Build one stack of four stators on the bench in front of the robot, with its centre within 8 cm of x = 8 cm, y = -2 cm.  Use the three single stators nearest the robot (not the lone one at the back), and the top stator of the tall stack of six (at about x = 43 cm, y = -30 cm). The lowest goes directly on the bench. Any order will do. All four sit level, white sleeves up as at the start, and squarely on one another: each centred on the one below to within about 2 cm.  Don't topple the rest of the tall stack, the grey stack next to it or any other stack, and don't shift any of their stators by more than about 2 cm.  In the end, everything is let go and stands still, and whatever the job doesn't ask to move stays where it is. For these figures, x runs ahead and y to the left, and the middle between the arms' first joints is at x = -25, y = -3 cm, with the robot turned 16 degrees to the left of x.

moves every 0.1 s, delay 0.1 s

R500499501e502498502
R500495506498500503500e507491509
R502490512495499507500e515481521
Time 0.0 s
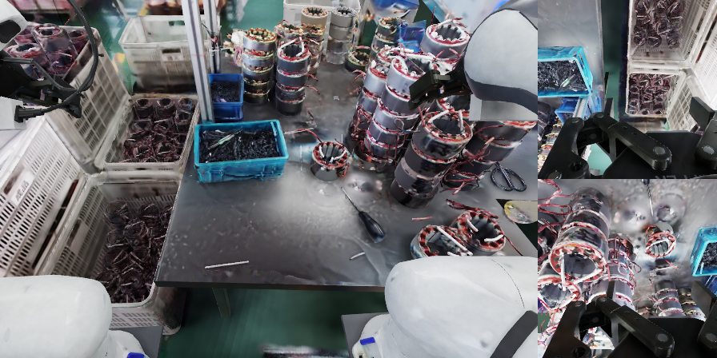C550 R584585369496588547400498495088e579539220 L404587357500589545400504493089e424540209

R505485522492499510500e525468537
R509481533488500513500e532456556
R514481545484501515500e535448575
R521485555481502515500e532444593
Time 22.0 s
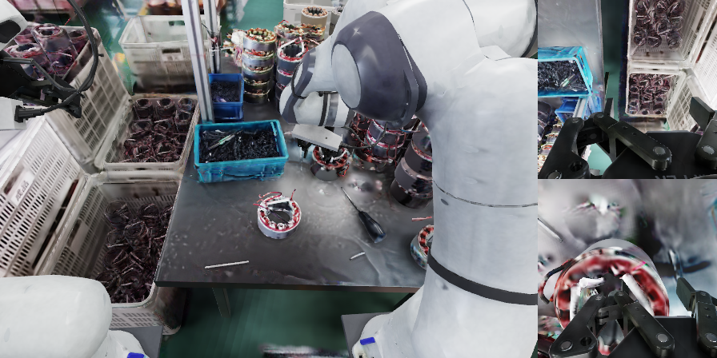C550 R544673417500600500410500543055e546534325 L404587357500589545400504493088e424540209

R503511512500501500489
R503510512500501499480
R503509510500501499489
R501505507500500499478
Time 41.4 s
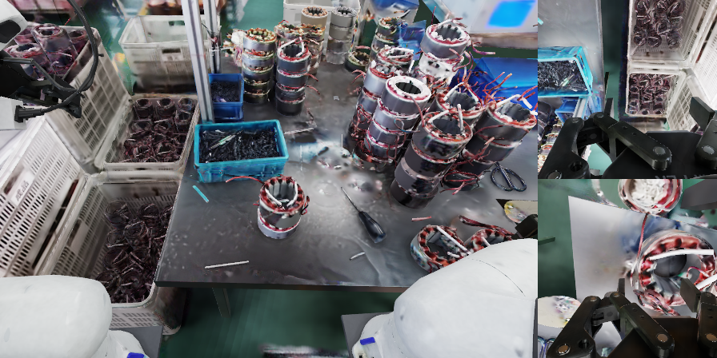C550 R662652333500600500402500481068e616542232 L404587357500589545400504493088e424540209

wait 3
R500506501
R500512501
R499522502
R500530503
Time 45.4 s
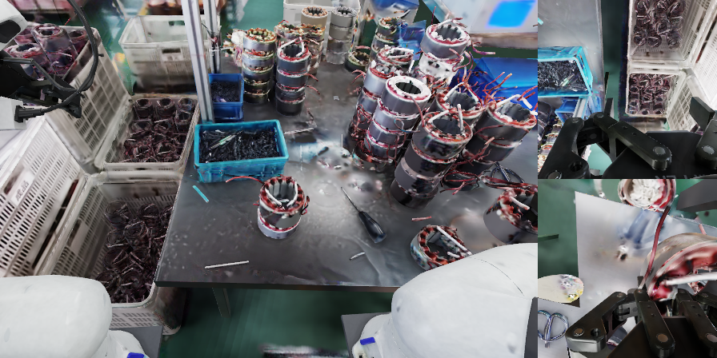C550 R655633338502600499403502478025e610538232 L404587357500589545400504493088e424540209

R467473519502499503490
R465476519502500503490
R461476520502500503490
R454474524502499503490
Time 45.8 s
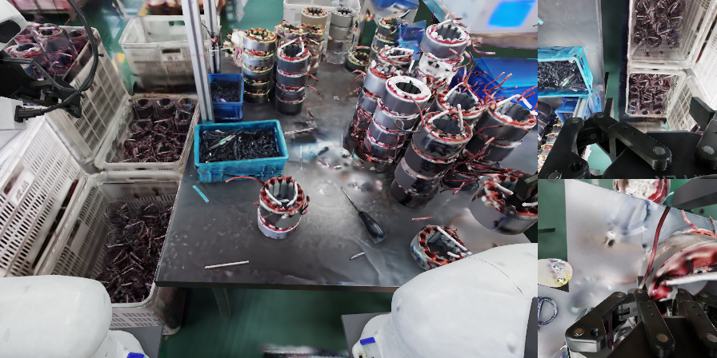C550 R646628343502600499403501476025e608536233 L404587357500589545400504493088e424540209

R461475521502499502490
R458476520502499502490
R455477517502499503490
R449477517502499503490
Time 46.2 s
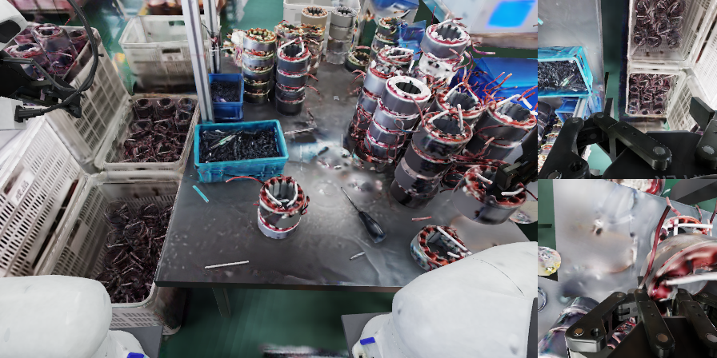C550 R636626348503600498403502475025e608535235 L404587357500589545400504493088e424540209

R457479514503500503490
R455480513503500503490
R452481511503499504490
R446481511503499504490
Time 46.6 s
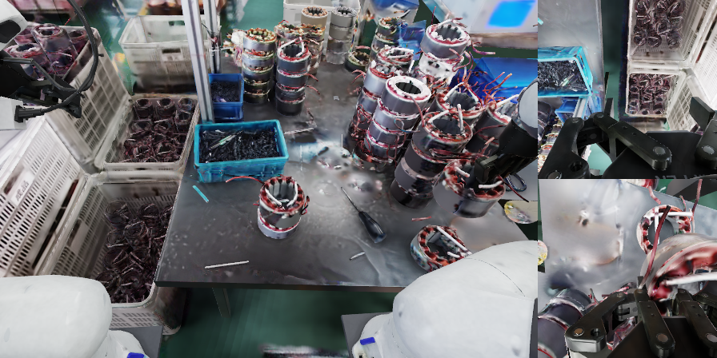C550 R625624351503600498403503474025e608534236 L404587357500589545400504493088e424540209

R455481510503499504490
R453481509503499504490
R451481509503499504490
R446481509503499504490
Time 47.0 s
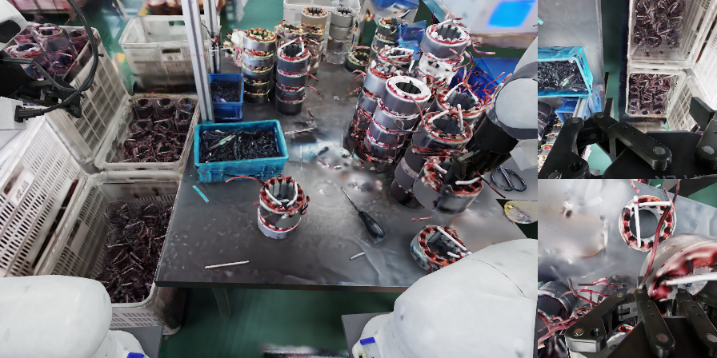C550 R614624353504600498404503473025e609534236 L404587357500589545400504493088e424540209

R454482508503500504490
R452483509503500504490
R450483509503499505490
R445482510503499505490
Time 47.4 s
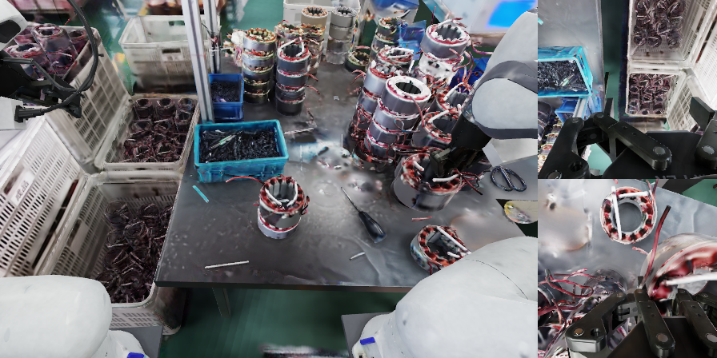C550 R602623354504600498404503472025e609534238 L404587357500589545400504493088e424540209

R454483510503499505490
R452483511503499504490
R450484511503500504490
R445485512503500504490
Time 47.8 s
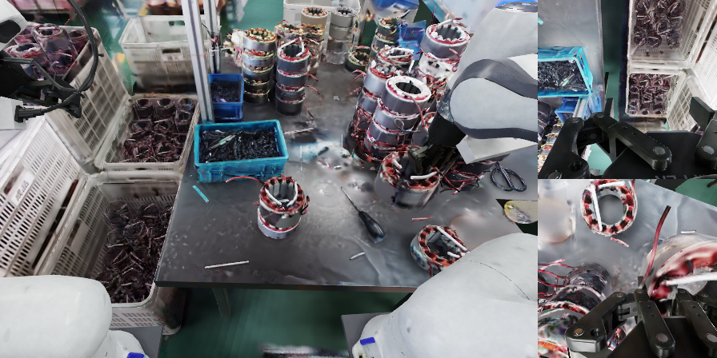C550 R591622355504600498404503471025e611533240 L404587357500589545400504493088e424540209

R454486511502500504490
R453487512501499504490
R452488513501500504490
R446488515501500504490
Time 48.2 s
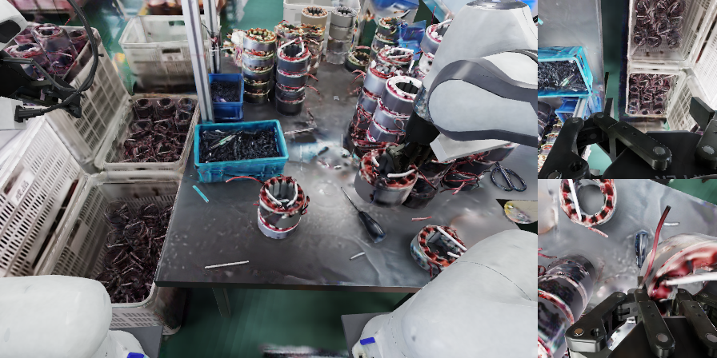C550 R579621355503600500405502470025e612532243 L404587357500589545400504493088e424540209

R455489514
R453490514
R451490515500500502490
R445489516
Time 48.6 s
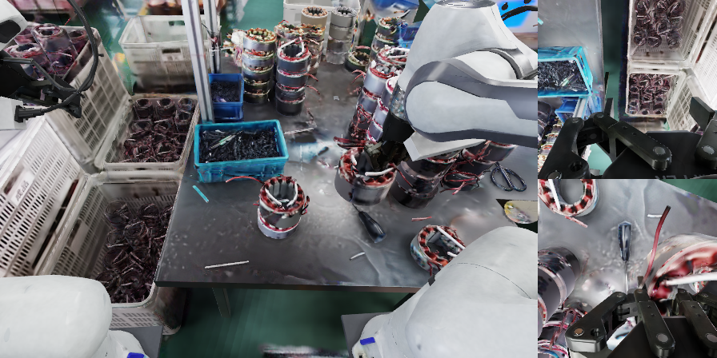C550 R567621356502600501405502469025e612529248 L404587357500589545400504493088e424540209

R454488515
R452487516499500502490
R450486518
R444485519
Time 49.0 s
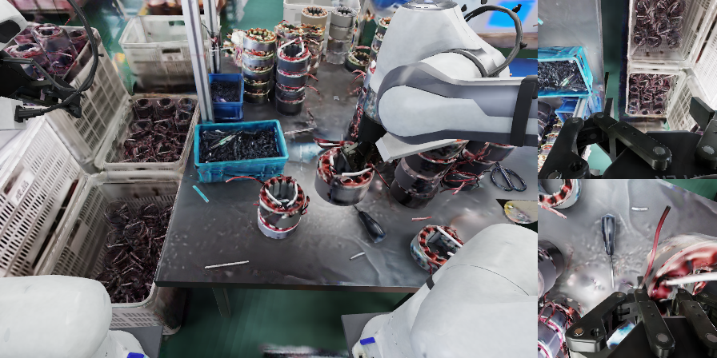C550 R556622357502600501405502468025e610526254 L404587357500589545400504493088e424540209

R453485518
R450486518500500502490
R448487518
R442488518500500503490
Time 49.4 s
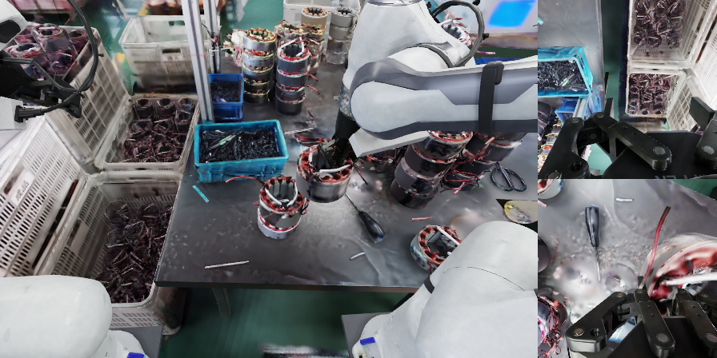C550 R545622359503600501406503467025e606522262 L404587357500589545400504493088e424540209

R451488516499500503490
R452498516
R454508516
R461508515500501503490
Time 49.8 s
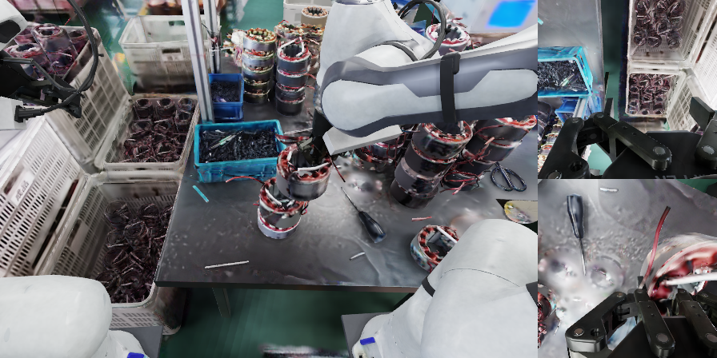C550 R534623360502600501406502465025e601518269 L404587357500589545400504493088e424540209

R469516513
R476520511499502503490
R481515510499502503490
R484513508499502503490
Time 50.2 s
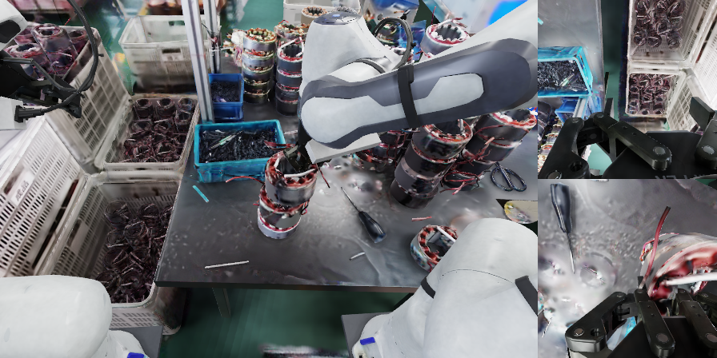C550 R528630362503600501406503465025e594516275 L404587357500589545400504493088e424540209

R486511507500502504490
R486509506500502505490
R486509506500502505490
R487504505500502505490
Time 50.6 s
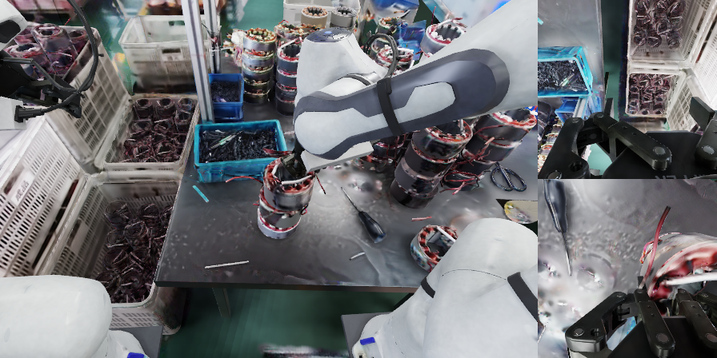C550 R528636362504600501406504465025e590515278 L404587357500589545400504493088e424540209

R487502506500502504490
R487501506500502504490
R487500506500502505490
R487501506500502505490
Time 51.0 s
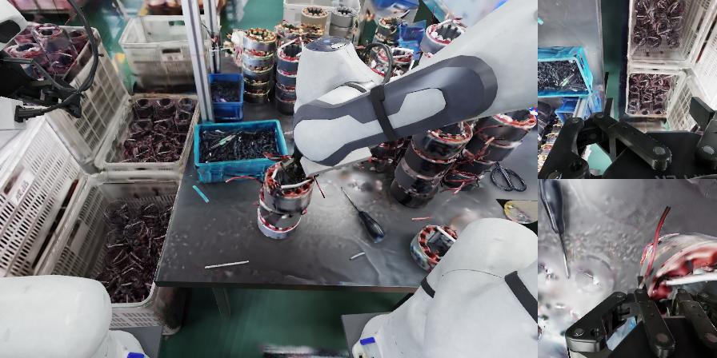C550 R528639362504600501406504465025e588514279 L404587357500589545400504493088e424540209

R487502506499502505490
R487502506499502504490
R487502506499501504490
R488504506500501504490
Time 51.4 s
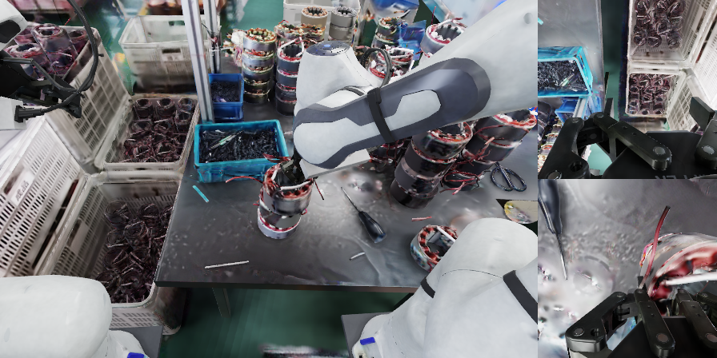C550 R528641362503600501406503466025e587514280 L404587357500589545400504493088e424540209

R489503505499501503490
R489503505499501503490
R490503504499501503490
R490503504499501503490
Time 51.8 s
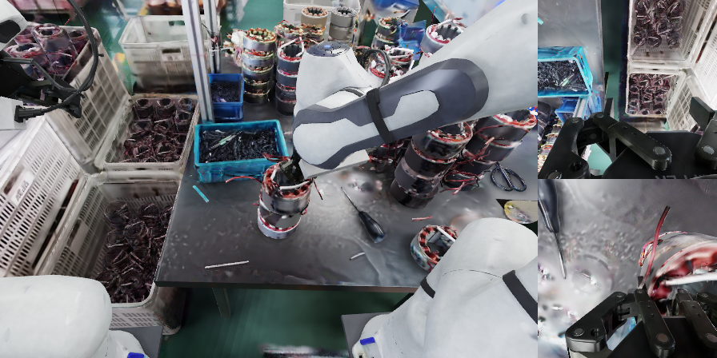C550 R527641363502600501406503466025e587514281 L404587357500589545400504493088e424540209

R490503504499501503490
R490503504499501503490
R492502504
R495501504
R498500503
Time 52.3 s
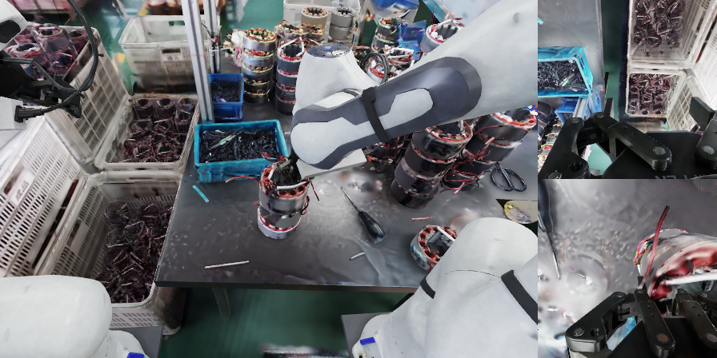C550 R525642363500600501406500467025e586514282 L404587357500589545400504493088e424540209

R499499502
hold
hold
hold
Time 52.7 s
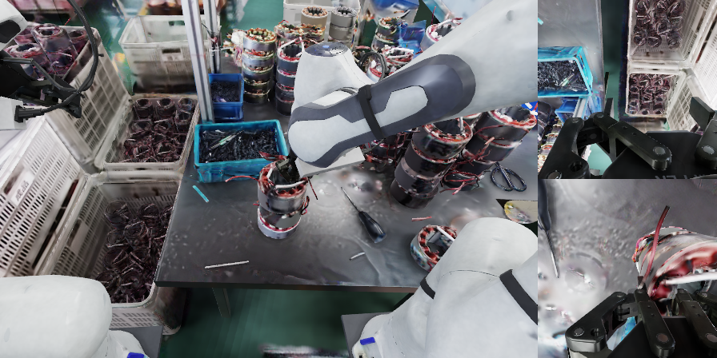C550 R524642364500600501406500467024e585514282 L404587357500589545400504493088e424540209

hold
hold
R501500500500500500540
R501501500500500500540
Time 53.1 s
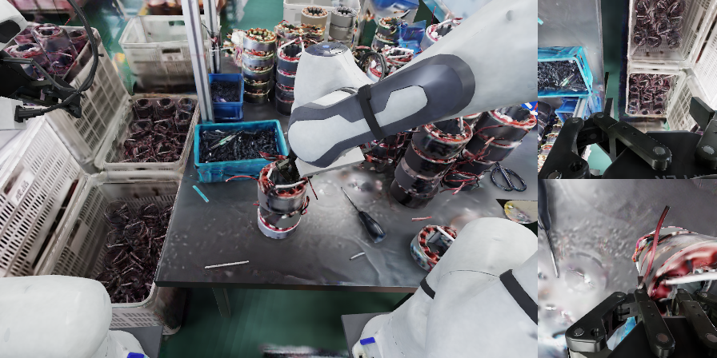C550 R524642364500600501406500467024e585514282 L404587357500589545400504493088e424540209

R501501500500500500540
R502502498499500499535
R504496493499499499523
R506488491498499498510
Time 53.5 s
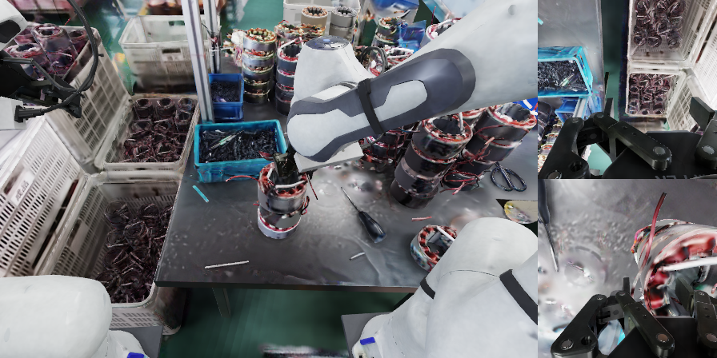C550 R523640366498600502406499467062e586514282 L404587357500589545400504493088e424540209

R505475491
R504463491
R510450490500497500500
R517443488500495500500
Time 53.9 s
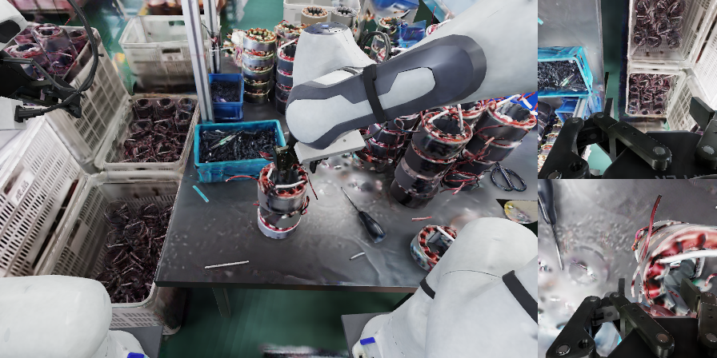C550 R524633366500600500406500467068e588514280 L404587357500589545400504493088e424540209

R531452485501494500500
R543464485502494499500
R553477485502495499500
R560491486502495498500
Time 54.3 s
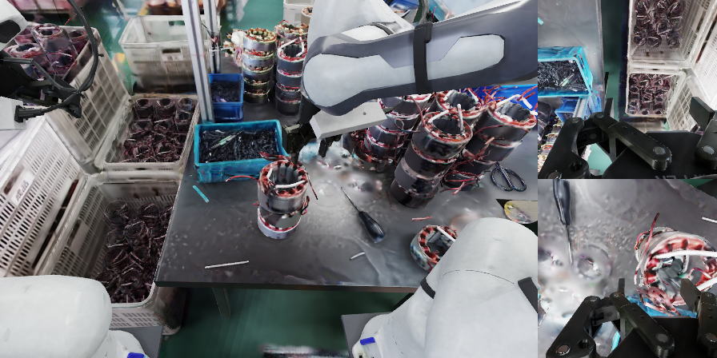C550 R528618364498600498408498462068e598517273 L404587357500589545400504493088e424540209

R562500484502495498500
R561506483503495498500
R546507484503496498500
R545507484503496498500
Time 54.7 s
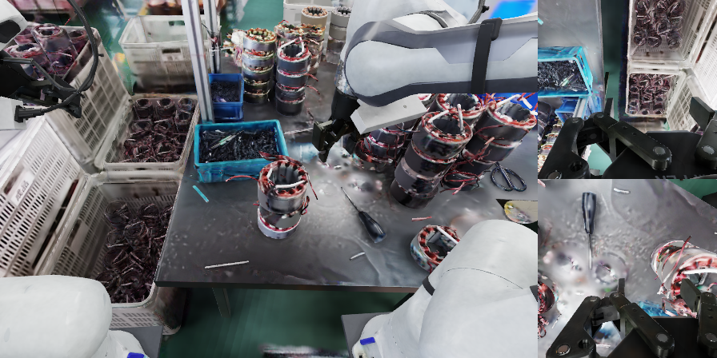C550 R543615363498600498410497457068e606521265 L404587357500589545400504493088e424540209

R547507484503496498500
R554507484503495497500
R544506485503496498500
R544506484503496498500
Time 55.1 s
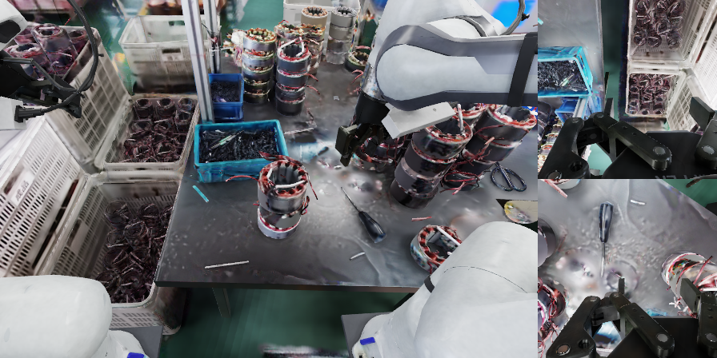C550 R555615361498600498411497454068e611525258 L404587357500589545400504493088e424540209

R546506484503496498500
R552507484503495497500
R542507485503497498500
R542507485504497498500
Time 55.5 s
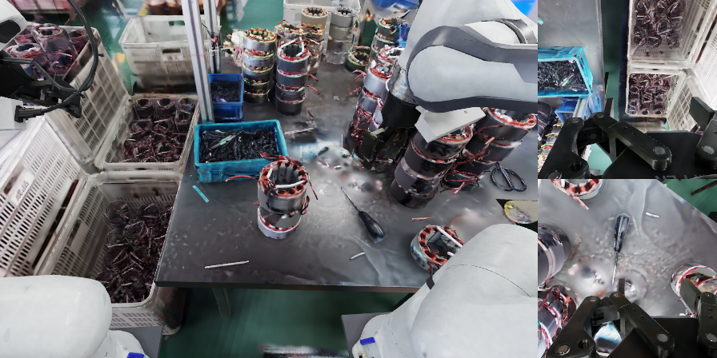C550 R567615359498600497413497450068e614529251 L404587357500589545400504493088e424540209

R544509484504496497500
R549510483504495497500
R539510484503496497500
R539511484503496498500
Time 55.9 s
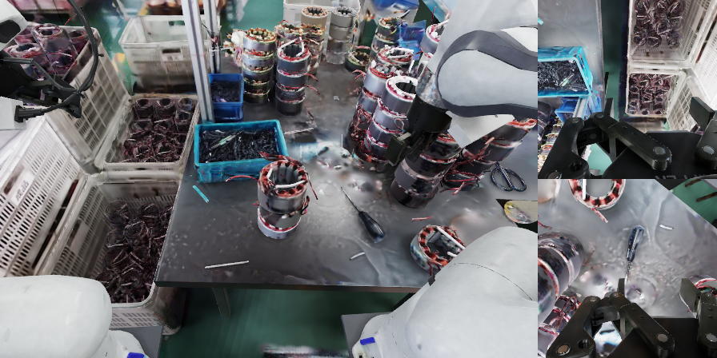C550 R579616357498600498415497447068e616533245 L404587357500589545400504493088e424540209

R541513483503496497500
R546516483503495497500
R536514485503497497500
R535515484503497497500
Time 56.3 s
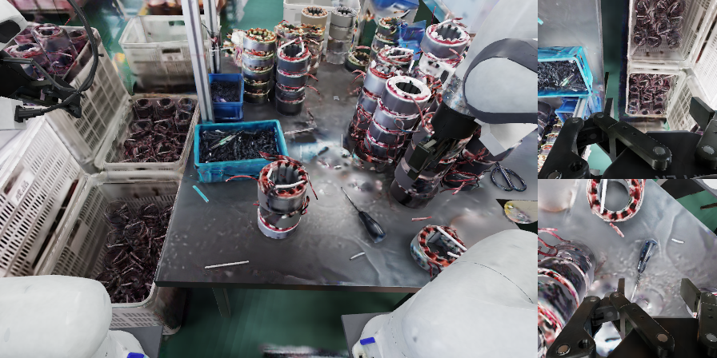C550 R591618355497600497418496443068e616537240 L404587357500589545400504493088e424540209

R537517483503496497500
R542520482503495497500
R532517484503496497500
R531519484503496497500
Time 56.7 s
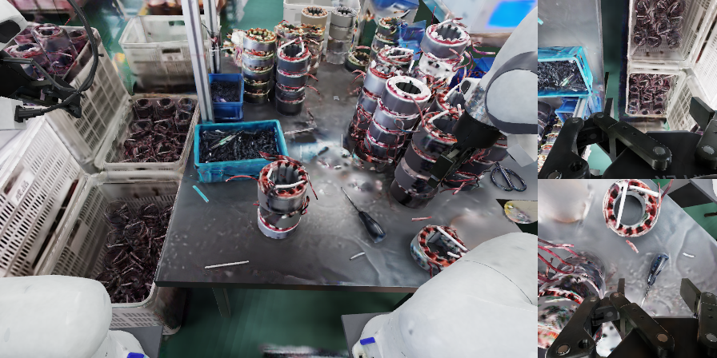C550 R602622352497600497420496440068e616539236 L404587357500589545400504493088e424540209

R532521485504495497500
R536525484504495496500e500522476
R527521487504496497500
R524524489504496498500
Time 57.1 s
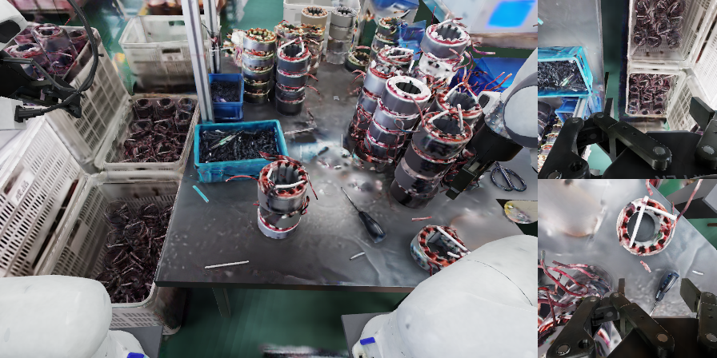C550 R613627349497600496422496437068e616541233 L404587357500589545400504493088e424540209

R523528490505495497500
R527533490505494497500
R518527491504496497500
R512529492504497497500
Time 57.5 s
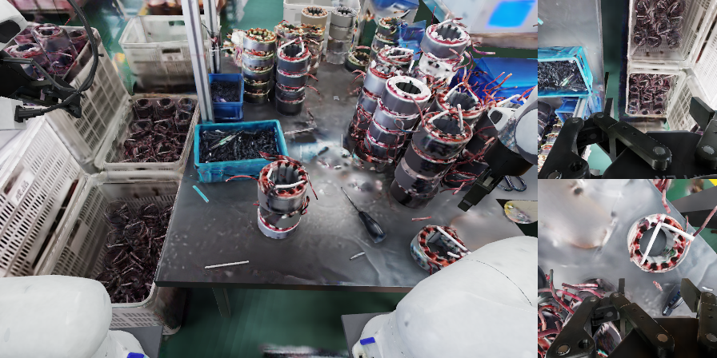C550 R622635346497600497425496434068e617544231 L404587357500589545400504493088e424540209

R508529494504498496500
R506531495503498496500
R505529495502498496500
R504526495502498496500
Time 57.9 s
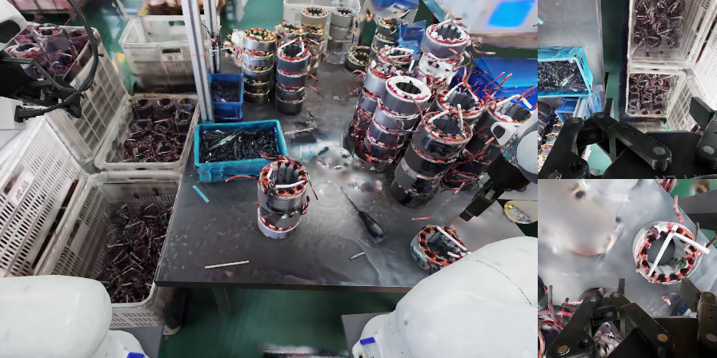C550 R626642345496600499425496434068e618546230 L404587357500589545400504493088e424540209

R503518497501498495500
R500516498501498495500
R499515498500498494500e499496503
R498516499500498494500e500497504
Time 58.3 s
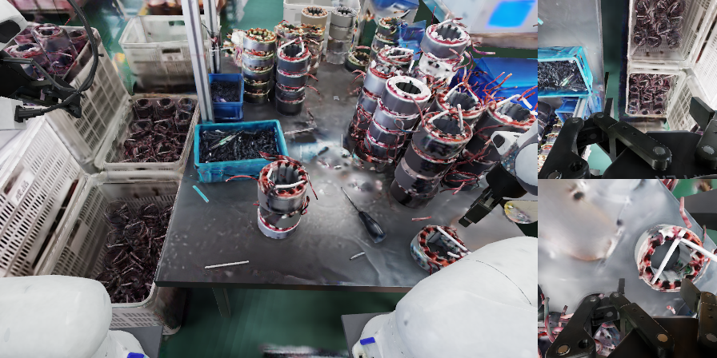C550 R627646344495600500425496434068e619546230 L404587357500589545400504493088e424540209

R497516499500498495500
R496516501501498495500
R496515501501499495500
R496513500501499495500
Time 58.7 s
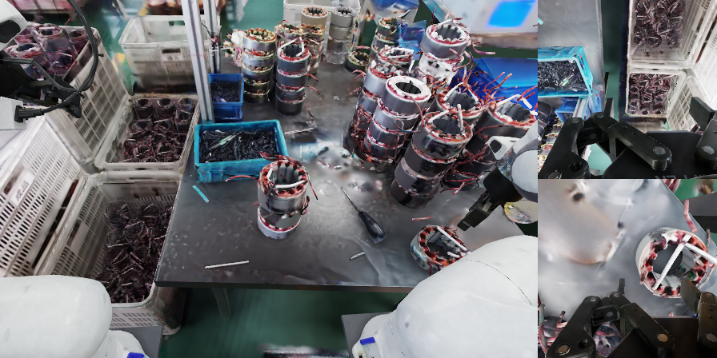C550 R628650344495600500426496433068e620547231 L404587357500589545400504493088e424540209

R495510500500499495500
R495507500500499495500
R495505500501499495500
R496505500501500495500
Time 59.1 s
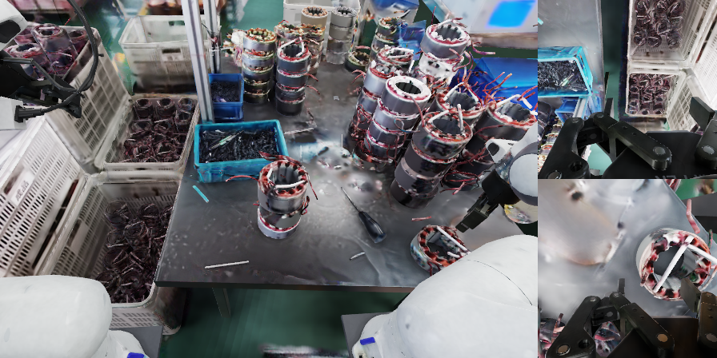C550 R628651344495600500426496433068e621547232 L404587357500589545400504493088e424540209

R496505500501500495500
R495504499500500496500
R496503498500500497500
hold
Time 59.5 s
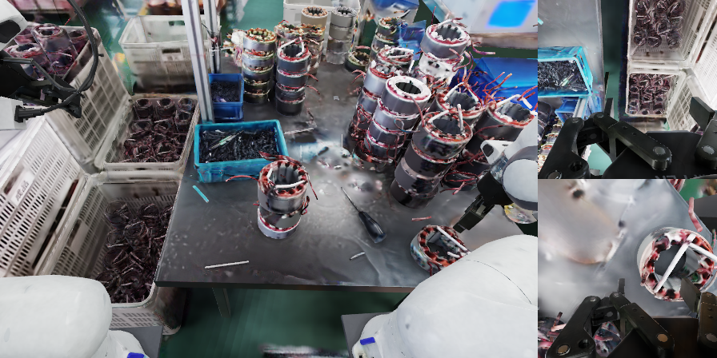C550 R627653344498600500427499432068e620546232 L404587357500589545400504493088e424540209

R501499499
R502498500
R502498499
R502498499
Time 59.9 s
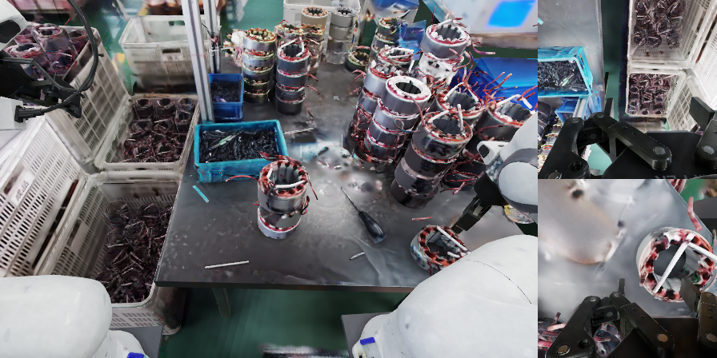C550 R626653344499600500427500432068e620545233 L404587357500589545400504493088e424540209

R501499499
hold
hold
hold
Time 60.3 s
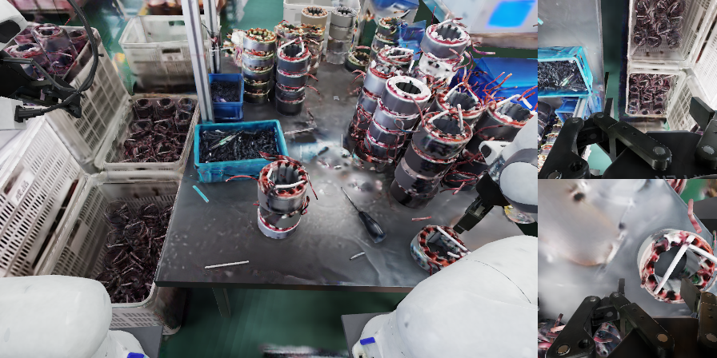C550 R627653344500600500426500433068e620545232 L404587357500589545400504493088e424540209

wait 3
R499505501
R499512502
R498521502
R498529501
R498534501
R499535502
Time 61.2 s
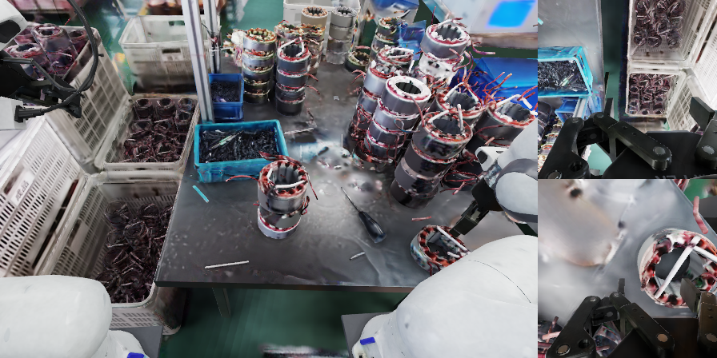C550 R627658344499600502427501432068e621545233 L404587357500589545400504493088e424540209

R500534502
R501532502
R503528502
R505524503
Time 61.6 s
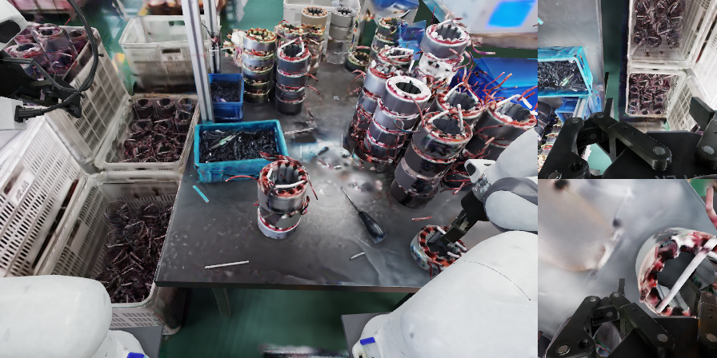C550 R625667344498600502427500432068e625545238 L404587357500589545400504493088e424540209

R507520503
R507517503
R507513503498501498492
R507511502498501498492
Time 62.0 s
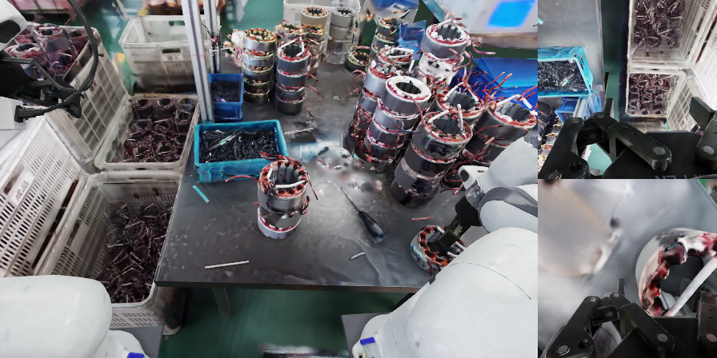C550 R625672344498600502427500432068e628545242 L404587357500589545400504493088e424540209

R507508502498502498482
R507506502498502499489
R507504502498501499480
R507504502498501499489
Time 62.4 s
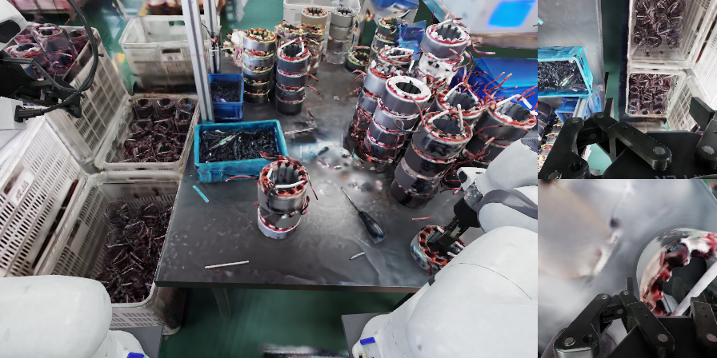C550 R625673344498600502427500432050e629545243 L404587357500589545400504493088e424540209

R506503502498501499480
R505503501498501499489
R504501501498501499478e503501504
R503499501499501499488e502501501
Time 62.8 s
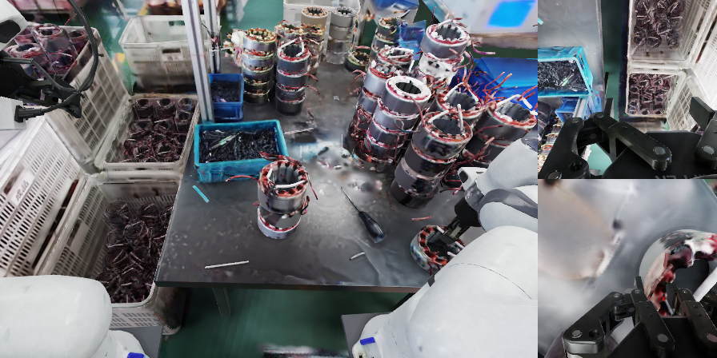C550 R626673344499600501427500432030e629545243 L404587357500589545400504493088e424540209

R501496499499500499471
R501494499499501500474
R501488499499501500474
R501482499499501500474
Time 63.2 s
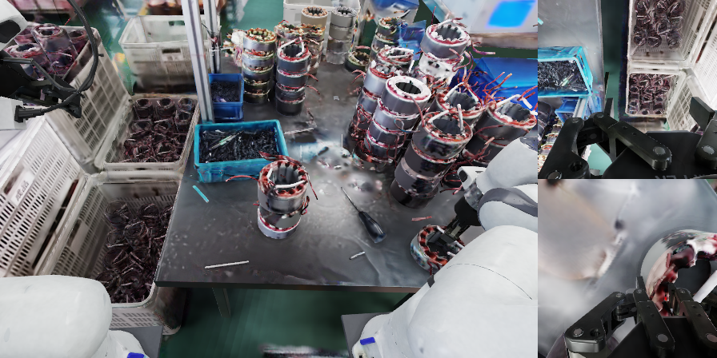C550 R626673345499600501427500432026e629545244 L404587357500589545400504493088e424540209

R501469499
R500457500
R499438501
R498426500
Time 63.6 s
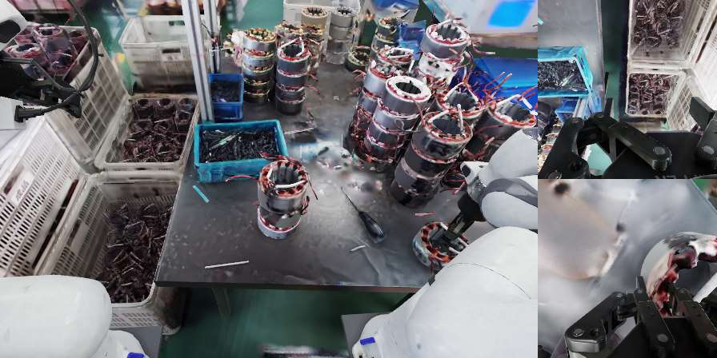C550 R627668344501600498426499433026e626543243 L404587357500589545400504493088e424540209

R494417500503499502490
R490412501504498503490
R481411504505498504490
R484431505506498504490
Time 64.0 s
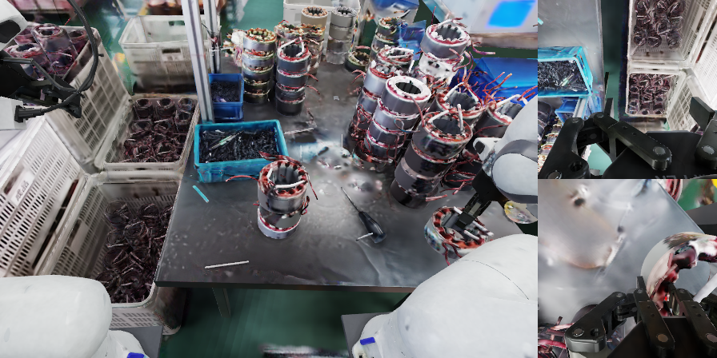C550 R626649344503600495425499433026e618540237 L404587357500589545400504493088e424540209

R482430507507499505490
R474429508506499505490
R464422509506500505490
R472435508506500504490
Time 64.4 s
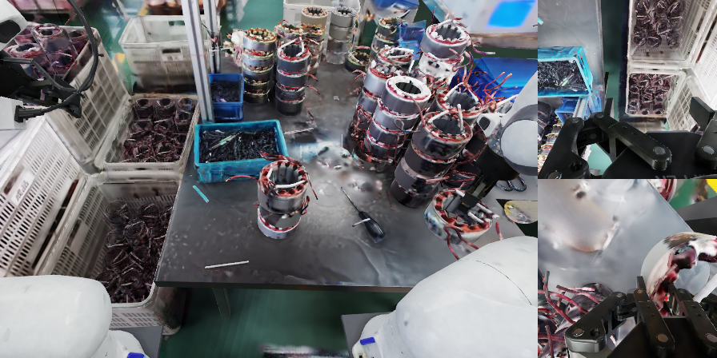C550 R618632346503600496426499432026e616542232 L404587357500589545400504493088e424540209

R465436510505500504490
R458437511504500504490
R453439511504500505490
R452441512504500504490
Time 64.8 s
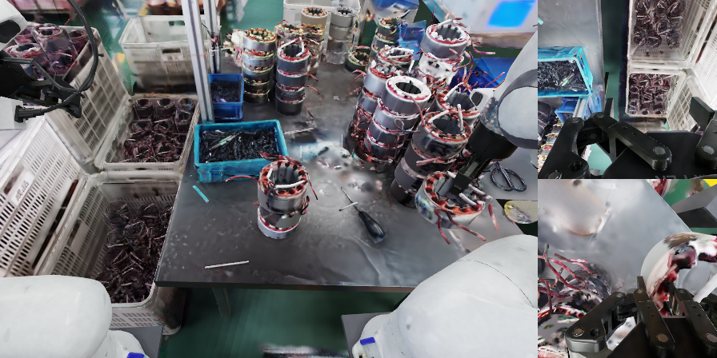C550 R608622349503600496426500432026e616542233 L404587357500589545400504493088e424540209

R455445511504500504490
R470454506504500504490
R471457506503501504490
R469459507503501504490
